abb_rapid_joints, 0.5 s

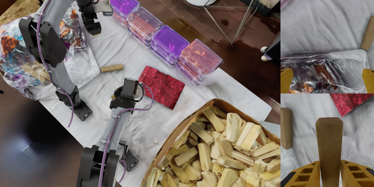R joints 32 71 32 -25 -18 52, 197 23 58, 19 48 -86, -22 -83 -51, 24. L joints 27 108 105 -86 2 54, 318 318 201, 4 -1 -100, -46 -89 -1, 93. Camera 98 -202 893, 19 19 -96, 71 -71 0
T_ROB_R: MoveAbsJ [31.7,71.5,32.1,-24.8,-17.8,51.6], vmax, fine, tool0;
T_ROB_R: g_MoveTo 23.8;
T_ROB_L: MoveAbsJ [27.2,107.6,105.4,-85.9,1.8,54.3], vmax, fine, tool0;
T_ROB_L: g_MoveTo 93.0;

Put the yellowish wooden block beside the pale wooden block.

T_ROB_R: MoveAbsJ [48.4,87.2,23.3,27.9,-5.9,86.7], vmax, fine, tool0;
T_ROB_R: g_MoveTo 13.4;
